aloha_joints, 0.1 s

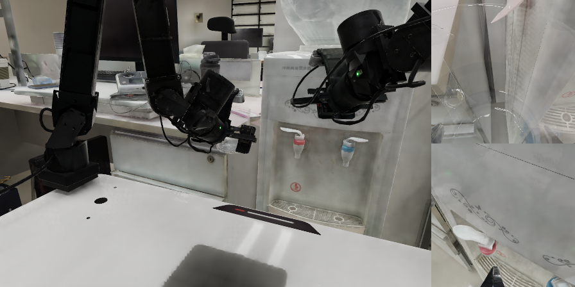R joints 45 81 30 20 13 7, 299 -62 96, 74 43 -51, 50 -87 0, 0. L joints -48 101 19 49 -36 -19, 297 127 11, 86 -8 -51, -11 -99 -3, 73. Camera -304 -110 230, 86 40 -33, 42 -91 0
[-0.834, 1.762, 0.335, 0.861, -0.632, -0.330, 0.83, 0.787, 1.415, 0.531, 0.353, 0.229, 0.118, 0.00]

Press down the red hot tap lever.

[-0.935, 1.907, 0.433, 0.870, -0.766, -0.439, 0.36, 0.787, 1.415, 0.531, 0.353, 0.229, 0.118, 0.00]
